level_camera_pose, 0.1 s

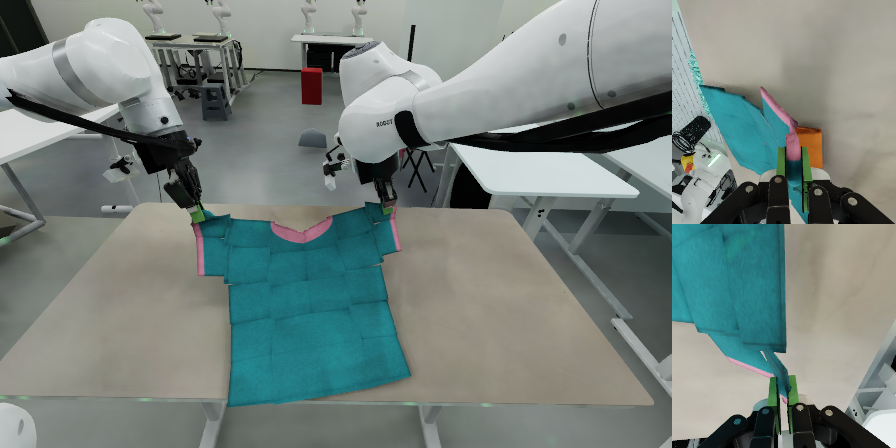R 135 414 609, 26 96 13, -17 -9 98, 12. L -263 386 523, 31 91 -28, -9 32 94, 12. Camera 578, 2 61 79, 100 -3 0
R534603402526596513483491598012 L434596381531591472491532594012

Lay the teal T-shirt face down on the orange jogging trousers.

R533610407526596511482493598000 L433602386531591472491532594000
